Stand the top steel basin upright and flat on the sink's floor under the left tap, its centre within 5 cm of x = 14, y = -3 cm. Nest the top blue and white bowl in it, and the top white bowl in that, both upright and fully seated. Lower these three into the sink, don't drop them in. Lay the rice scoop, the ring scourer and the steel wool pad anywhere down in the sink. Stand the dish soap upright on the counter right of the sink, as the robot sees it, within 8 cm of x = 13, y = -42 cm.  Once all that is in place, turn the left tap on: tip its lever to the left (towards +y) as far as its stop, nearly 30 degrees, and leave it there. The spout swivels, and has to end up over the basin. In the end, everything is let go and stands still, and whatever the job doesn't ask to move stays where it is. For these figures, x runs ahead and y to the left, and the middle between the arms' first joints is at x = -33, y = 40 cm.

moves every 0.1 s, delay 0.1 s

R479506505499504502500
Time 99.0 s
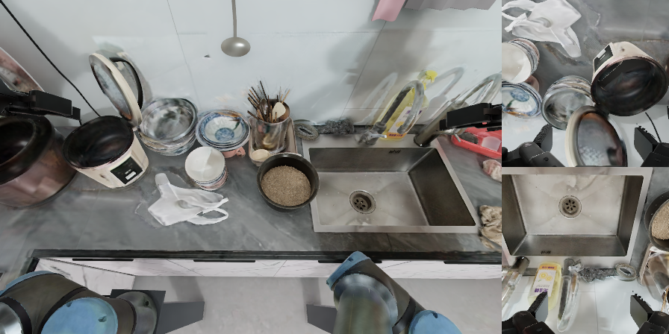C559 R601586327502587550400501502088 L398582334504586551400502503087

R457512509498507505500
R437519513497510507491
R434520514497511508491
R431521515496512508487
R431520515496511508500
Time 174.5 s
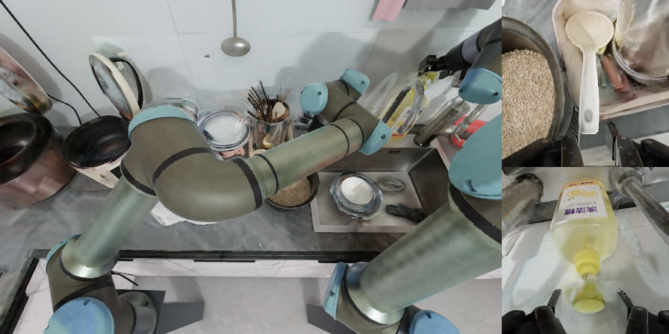C559 R644621412511582557402500519060 L541671366471595491523516596031

R500502500499500500460 L494496504504497499468
R501502500499501500460 L497496502502499499468
R500503500500500500464 L500497501500500499470
R500503500500500500464 L500497501500500499479
R500503500500500500464 L500498501500500500479
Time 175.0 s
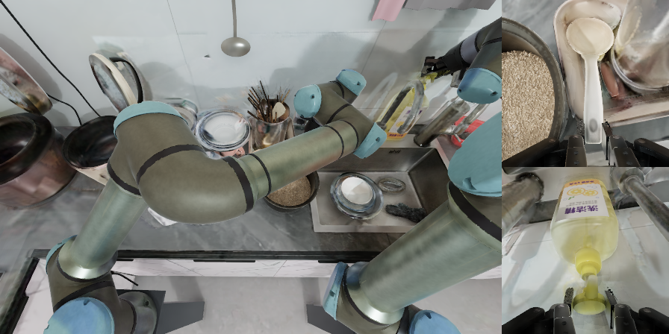C559 R644620412511582557402501519036 L540671367472596493521513597020

R501502500 L500498501500500500479
R500502500
R500502499
R500502499
R500502499
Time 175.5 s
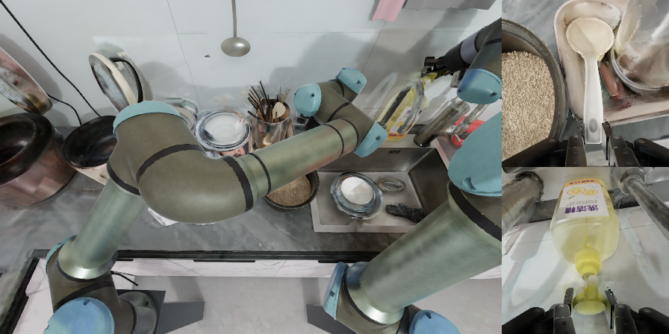C559 R644620413512582557402501519036 L540670367472596493521513597020

R500492497 L500491500500499500490
R500482495 L501482500500498500490
R500465491501500500490 L502467498501496500490
R500453489504500500490 L503457498502496499490
R500443484505500500490 L504447496503495498490
R501439481506500500490 L505443495504495497490
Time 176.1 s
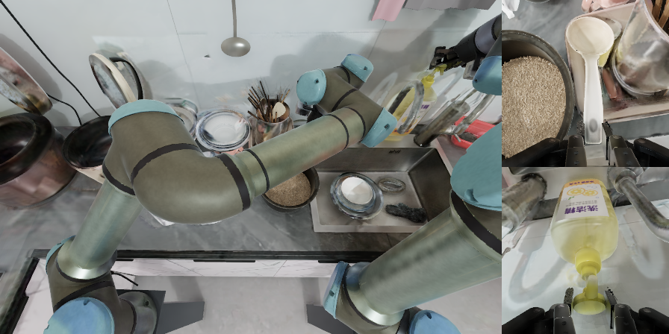C559 R643607408511581558402499519036 L540656367473596494516511598020

R502432478504500499490 L509442493505490497490
R502430476 L513444492505485497490
R501427475 L522458491505474498490
R501427474501501500490 L527472490504467499490
R500426476501503500490 L530487490503462499490
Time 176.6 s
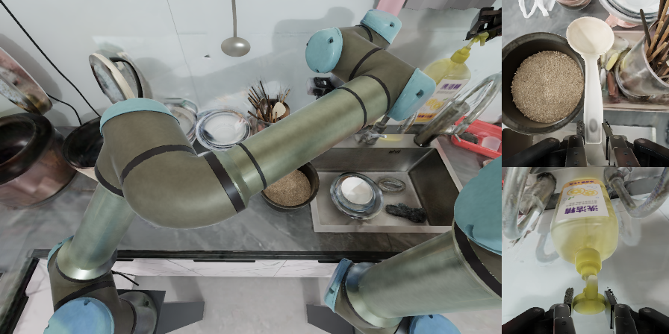C559 R644576397511579561402499519036 L548634363478597494485503599020

R499426478501505500490 L530491491503462499490
R497426480501507499490 L529495492503462499490
R497426480501509499490 L528498493503462499490
R496426481500510499490 L526502494502462499490
R495426481500509500490 L525504495502461498490
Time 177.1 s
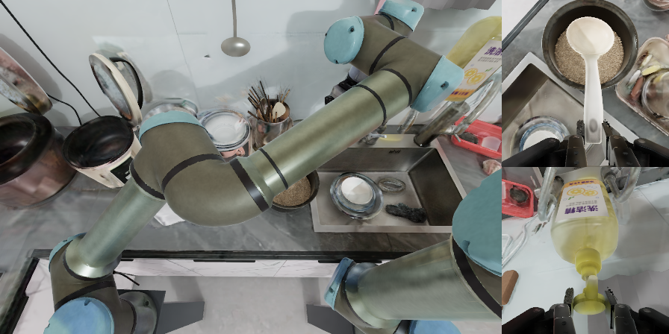C559 R643542388518578560405499530036 L561632360486598487430500572020

R502432476500509500490 L524508496502461498490
R509436470501508500490 L523510497503462498490
R527456459500506500490 L523520498503463499490
R539472452500504500490 L522531499502465499490
R548490446 L514551501500478500490
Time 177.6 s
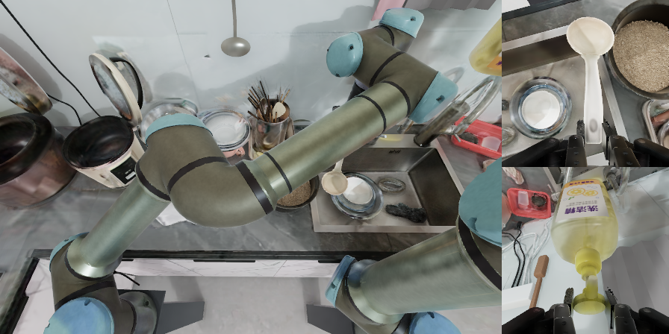C559 R650518373524579557408499540036 L572641359497599486402499519020

R548492445 L506562503499491501490
R550499446 L501570504
R551501447 L500573505499500503490
R552512453 L500571504498501503490
R554522459 L500570504497501503490
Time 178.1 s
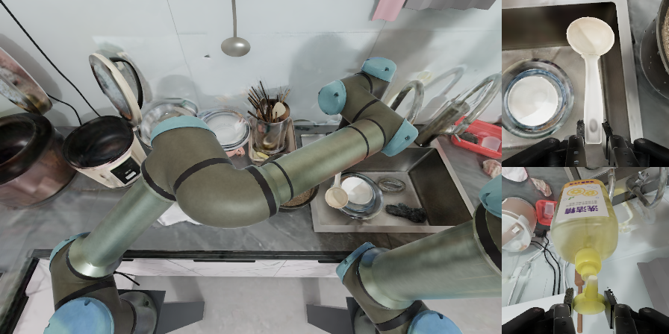C559 R673518348525578557409499541036 L574671361495599485401497511020

R552537473 L500566502496501501490
R550545482 L500564501495500501490
R545554493 L499561500494501501490
R543556497 L499559500494501501490
R537560501 L500555500494501500490
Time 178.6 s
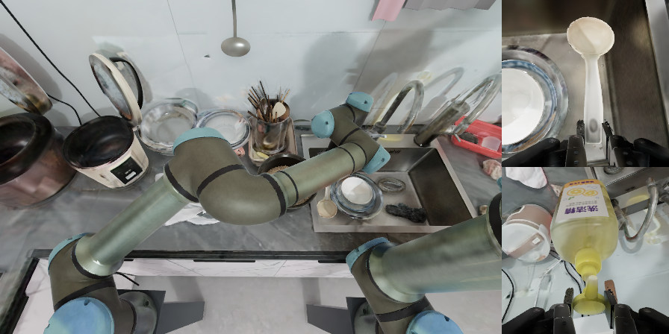C559 R696540340525578557409499541036 L573700362493597477401496513020

R535564500 L500553500494500500490
R526568500 L500544500495500501490
R520570500 L500537500495500502490
R510571500 L500526501496501502490
R505570500 L500522501497500502490
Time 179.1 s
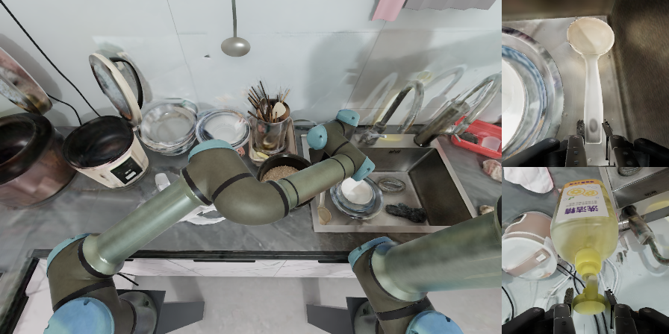C559 R708572341525578557409499541036 L573720362491595469401495514020

R501569499 L499511500
R500566500 L499505499
R500562499
R501560500 L501498501
R501553500 L501498501
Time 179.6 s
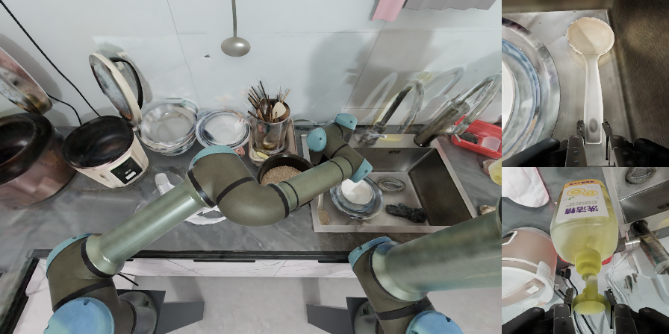C559 R708603340525578557409499541036 L573723362490594468401494514020

R501548500 L501498500
R500536500
R500528500
R500518500 L501498501
R500514500 L501498501
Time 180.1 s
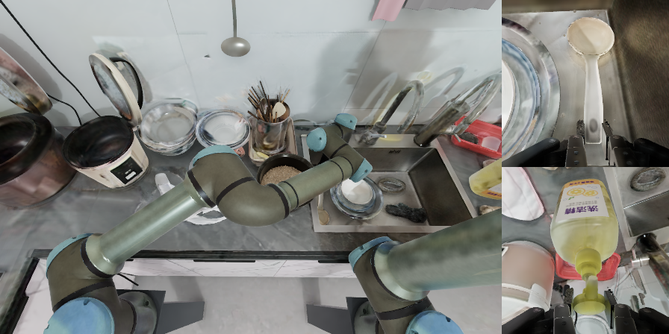C559 R708619340525578557409499541036 L573723362490594468401494514020

R500507500
R501503500
R500502499
R500502499
R500502499
R500502499
R500502499
R500502499
R500502499500500500525 L500503500
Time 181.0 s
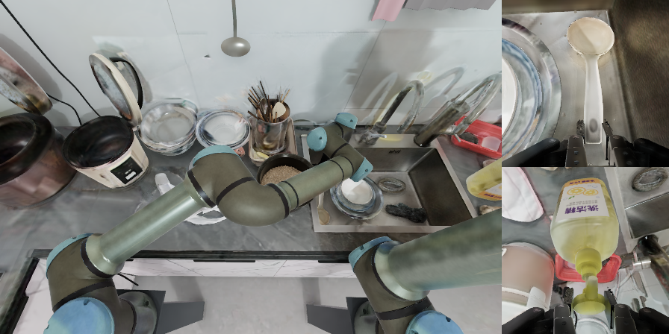C559 R708620341525578558409499541036 L573722362490594468401495514020

R500502499500500500525 L500506500
R500502499500500500525 L500505500500500500514
R500501499500500500516 L500503500500500500513
R497490492 L500501500500500500513
R494480485 L500501500500500500507
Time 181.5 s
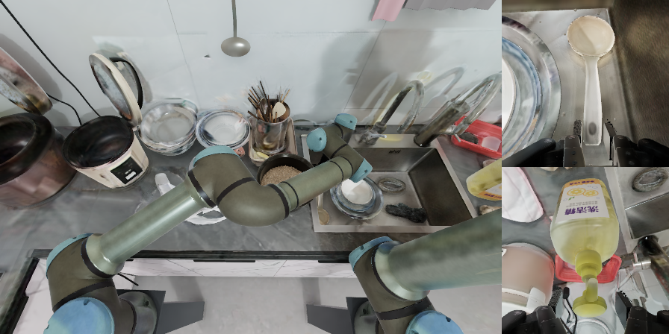C559 R708621340525578557409499541060 L573723362490594468401495514034

R484467474 L500489500502498500500
R476463468 L500477500504496499500
R458472463 L500456500507494499500
R446483463 L501445500508493498500
R435499471501495500493 L501435498509495498500
